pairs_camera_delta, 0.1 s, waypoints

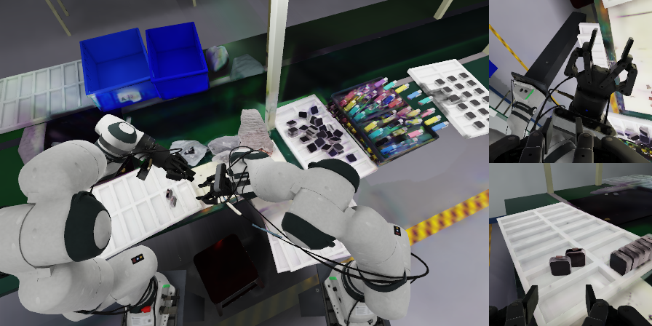R -199 129 1138, -90 21 38, 4 -82 56, 58. L -203 49 986, 76 52 38, 1 -59 81, 30. Camera 1147, -2 -51 -86

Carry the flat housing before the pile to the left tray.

R: position x=+35 y=-4 z=-15 rotation rx=-3.2 ry=+0.3 rz=-1.5 grip=+1 | L: position x=+11 y=-5 z=+11 rotation rx=-1.2 ry=-1.0 rz=+2.8 grip=-1
